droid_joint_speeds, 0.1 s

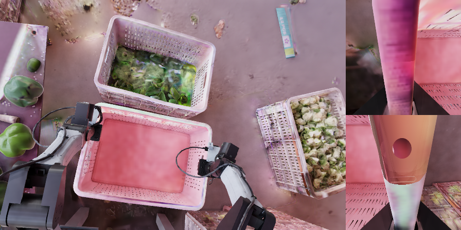R joints -21 119 57 -30 1 -19, 287 -304 -72, -4 -1 -100, -3 -100 1, 15. L joints 0 124 64 -20 1 2, 383 194 -75, 17 -1 -99, -3 -100 1, 15. Camera 302 32 850, 21 -17 -96, 13 -97 20

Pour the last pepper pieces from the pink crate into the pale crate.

[-0.02, 0.01, 0.01, -0.02, -0.01, 0.03, 1.00, -0.01, -0.01, -0.02, 0.03, -0.01, -0.01, 1.00]
